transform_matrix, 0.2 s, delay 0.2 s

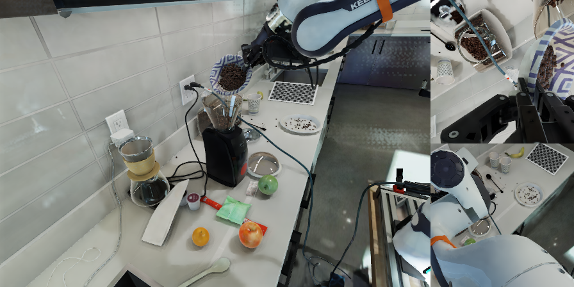R 577 -160 418, 63 -26 -73, 60 77 24, 11. Camera 313 533 609, 42 -72 -55, -88 -47 -6
matrix: -0.503 0.595 0.626 0.577 0.585 0.768 -0.260 -0.160 -0.636 0.235 -0.735 0.418; gripper: 0.011

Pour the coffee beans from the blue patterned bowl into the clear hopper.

matrix: -0.492 0.593 0.637 0.576 0.401 0.804 -0.438 -0.146 -0.772 0.040 -0.634 0.427
